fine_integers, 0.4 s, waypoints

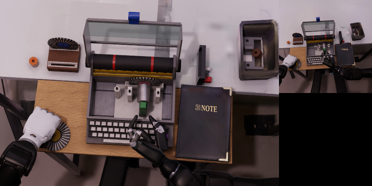R 430 -45 114, 96 4 -26, -1 100 10, 30, tips -28 91 161, -33 142 176, -34 100 113, -51 109 108, -69 116 101. L 415 222 7, -12 4 -99, 92 -37 -13, 0, tips -11 119 148, -8 151 143, 8 124 97, 22 122 94, 44 125 93. Camera 157 -28 1267, 28 -1 -96, -2 -100 0
42965,-4455,11393,560,18338,971,3022,-2839,9095,16080,-3267,14220,17566,-3447,9972,11285,-5070,10853,10796,-6949,11603,10087,41541,22163,741,-25158,-17008,1089,0,-1072,11918,14811,-849,15083,14292,759,12380,9703,2250,12240,9351,4397,12498,9345

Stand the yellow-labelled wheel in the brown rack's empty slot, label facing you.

42997,-4400,11452,577,18216,857,3621,-2836,9143,16060,-3271,14121,17547,-3442,9974,11276,-5070,10853,10796,-6948,11603,10085,40624,22388,575,-24774,-16869,1519,0,-1073,11907,14816,-849,15071,14287,758,12380,9703,2250,12240,9350,4397,12498,9344
